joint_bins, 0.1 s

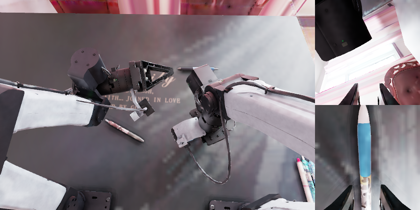R joints 26 92 48 -47 0 -91, 219 -122 19, -1 -1 -100, 89 46 -1, 29. L joints -15 100 33 67 61 116, 321 -6 179, 25 -97 0, 42 11 -90, 21. Camera 59 -11 557, 41 6 -91, 7 -100 -3

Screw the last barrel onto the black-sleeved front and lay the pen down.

128 123 135 116 128 128 78 128 128 128 128 128 128 56
